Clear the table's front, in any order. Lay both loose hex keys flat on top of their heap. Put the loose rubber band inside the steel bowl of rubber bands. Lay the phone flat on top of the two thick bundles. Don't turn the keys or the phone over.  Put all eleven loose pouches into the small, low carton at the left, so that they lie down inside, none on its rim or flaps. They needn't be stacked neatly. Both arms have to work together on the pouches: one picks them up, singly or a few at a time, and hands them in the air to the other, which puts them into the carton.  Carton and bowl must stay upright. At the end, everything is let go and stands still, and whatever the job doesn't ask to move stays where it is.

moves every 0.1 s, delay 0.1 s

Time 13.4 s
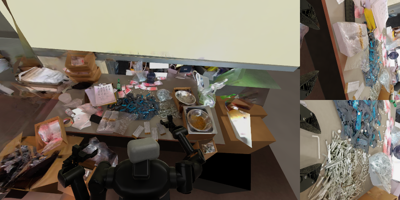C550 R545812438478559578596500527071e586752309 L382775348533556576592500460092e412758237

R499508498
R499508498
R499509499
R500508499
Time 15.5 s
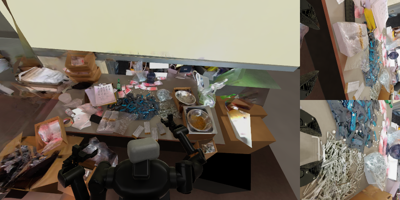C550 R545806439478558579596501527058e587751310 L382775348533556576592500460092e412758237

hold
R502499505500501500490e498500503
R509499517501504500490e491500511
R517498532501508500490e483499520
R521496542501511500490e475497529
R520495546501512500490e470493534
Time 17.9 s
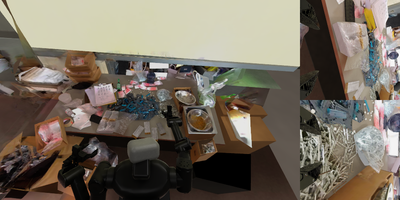C550 R553810467499559581600501500067e563744333 L382775348533556576592500460092e412758237

hold
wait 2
R500488500
R500475500
R501477503
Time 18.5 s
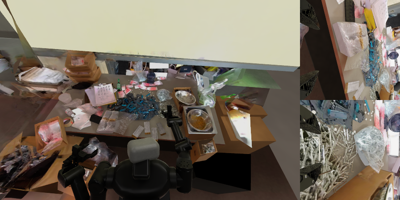C550 R553807466500560580600500500069e564744332 L382775348533556576592500460092e412758237

R501491502
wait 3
L500500502e500500501
L499500506501499499500e499502503
L497500513503498499500e499503506
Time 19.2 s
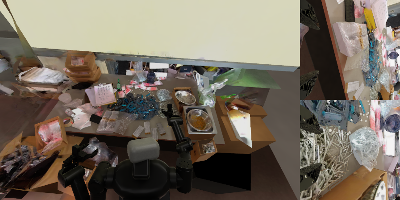C550 R553803467500559581600500500069e566744332 L382775349533556576592500460092e412758238

L497500520505497498500e499505509
L497500526506497497500e498507513
L496499532507496495500e497508517
L495498538508495495500e496509520
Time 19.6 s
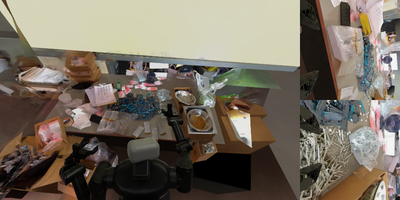C550 R553803467500559581600500500069e566744332 L380775357531549581594500465092e412760242

L495498543508494494500e496510523
L495498547509493493500e496510525
L494497550509492493500e496509528
L494498552508491492500e496509530
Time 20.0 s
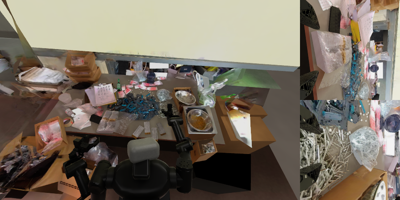C550 R553803467500559581600500500069e566744332 L377774375526536590597495474092e410764251

L495496555508491491500e495508533
L496497556507490491500e495507535
L495498557506490491500e495505537
L497498557504490490500e495503539
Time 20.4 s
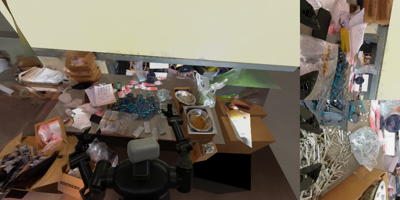C550 R553803467500559581600500500069e566744332 L373773397515524596598486489092e408767264

L496499557503489490500e494501540
L498501556501489490500e495499540
L498504554499488490500e495497540
L499504551498488491500e495495540
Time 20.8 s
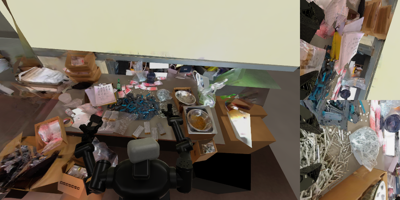C550 R553803467500559581600500500069e566744332 L370774419500520598596472506092e406767279

L500506548497488491500e495492540
L499508544495488492500e495490539
L499509539493488493500e495488539
L498509534491488493500e495485538
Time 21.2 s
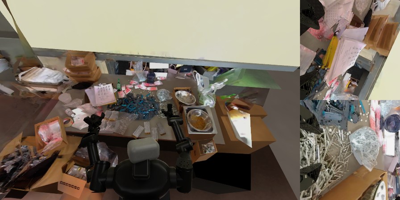C550 R553803467500559581600500500069e566744332 L368777437484527595588461526092e404764295

L497510529490488494500e495484537
L495509523489488496500e495482535
L494510517488488497500e495481532
L492509512488488497500e495480530
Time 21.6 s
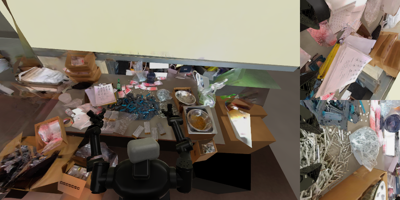C550 R553803467500559581600500500069e566744332 L366782446470543585578460548092e402758309

L491508506487488498500e495479528
L489506501487488499500e495479525
L488503497487489499500e496479523
L486502493487489500500e496480521
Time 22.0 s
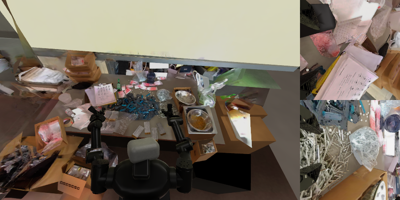C550 R553803467500559581600500500069e566744332 L361786447458559569566468568092e400750319

L486500490488489500500e496480518
L487499487489489500500e496482515
L487498486489490501500e497483513
L487497486490492501500e497484512
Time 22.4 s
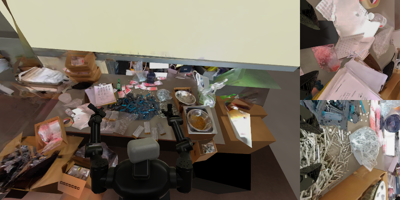C550 R553803467500559581600500500069e566744332 L356787442449570550554481582092e399743326

L489495486492493500500e497486510
L490495487493493500500e498489507
L492496490494494501500e499490507
L494497493496496501500e499493505
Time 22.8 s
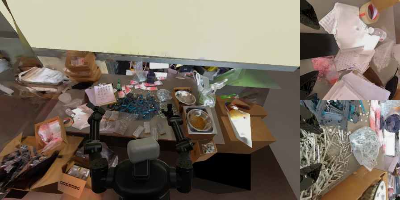C550 R553803467500559581600500500069e566744332 L352786436444575536545492589092e398738330

L496498495498498500500e498496502
L498499498e499498500
hold
hold
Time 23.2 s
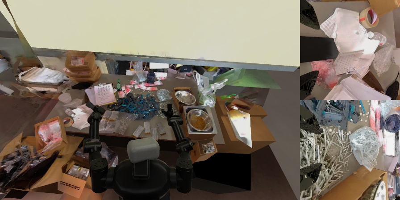C550 R553803467500559581600500500069e566744332 L351785435443576532543494590092e398736331

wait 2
L501509501e502500501
L504529505500500499500e505499504
L505551506500501498500e510498508
L503561503e513498509
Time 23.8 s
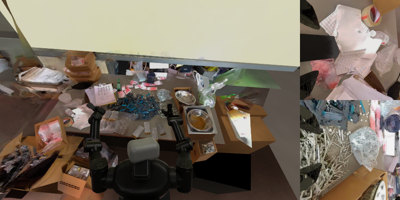C550 R553803467500559581600500500069e566744332 L351792437444576533543492590092e399736332

L498554497499500501500e513497509
L496534496e509498506
L498514498e504499502
hold
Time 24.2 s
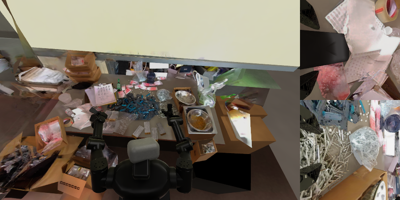C550 R553803467500559581600500500069e566744332 L350810436444576533543493590092e403735335

L501499502
hold
hold
L502500501
